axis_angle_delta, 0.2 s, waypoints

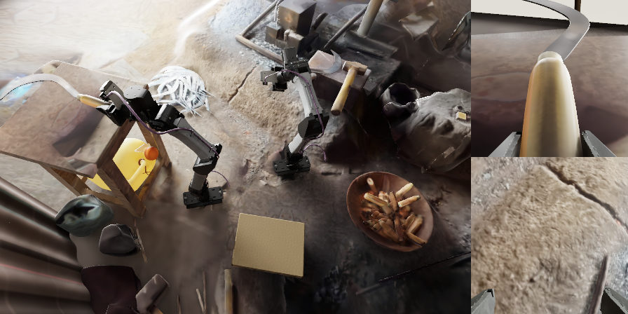R 308 -235 347, 59 21 -78, 80 -26 54, 58. L 189 490 596, 64 76 -9, 76 -65 -1, 32. Camera -560 301 1280, 49 -19 -85, -37 -93 0

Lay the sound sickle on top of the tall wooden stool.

right position: 0.0 0.0 0.1; rotation: 0.40 0.76 0.51 0.4; gripper: 5.8
left position: -0.5 0.4 0.2; rotation: 0.08 -0.37 0.92 2.0; gripper: 0.0
